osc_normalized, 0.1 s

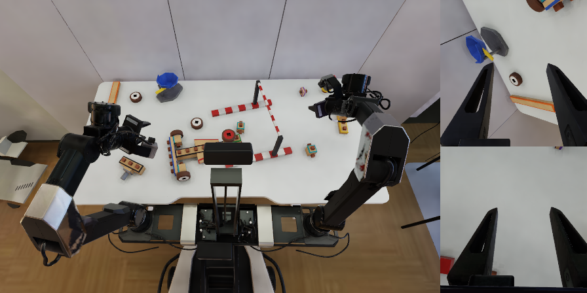R 388 -326 147, 63 26 -74, 40 -92 2, 48. L 222 265 216, 62 -29 -73, -62 40 -68, 48. Camera -173 1 859, 47 3 -88, 3 -100 -2

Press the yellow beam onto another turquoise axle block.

[0.010, -0.159, -0.067, 0.017, -0.014, -0.127, 0.00, 0.000, 0.000, 0.000, 0.000, 0.000, 0.000, -0.01]
